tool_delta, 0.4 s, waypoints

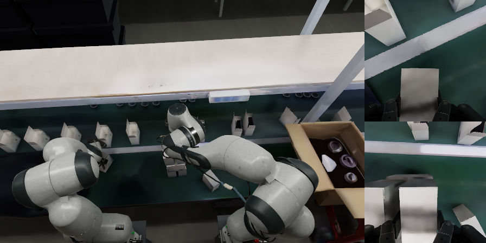R -28 1020 503, 1 100 0, 99 -1 11, 55. L -499 1189 520, 9 97 24, 93 1 -38, 50. Camera 1272, -1 83 55, 100 2 0

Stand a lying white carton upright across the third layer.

R500502474499501500499 L506502470500500499501
